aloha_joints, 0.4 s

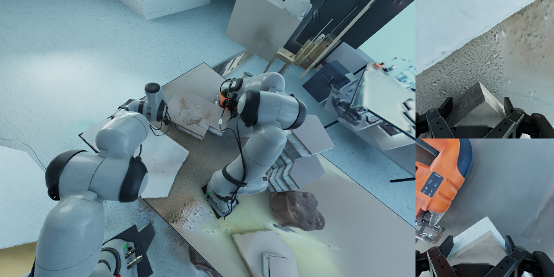R joints -26 21 -13 -119 7 130 44, 431 -645 88, -11 9 -99, -99 -4 10, 90. L joints -42 48 3 -81 -11 140 -119, 593 -207 61, 11 -18 -98, 99 -7 13, 90. Camera 65 -2 919, 26 -42 -87, -50 -83 25
[-0.739, 0.840, 0.057, -1.408, -0.188, 2.448, -2.072, 1.00, -0.457, 0.363, -0.222, -2.070, 0.126, 2.276, 0.776, 1.00]

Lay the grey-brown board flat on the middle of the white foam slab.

[-0.742, 0.709, 0.033, -1.524, -0.204, 2.455, -2.058, 0.99, -0.389, 0.242, -0.200, -2.152, 0.126, 2.210, 0.890, 1.00]
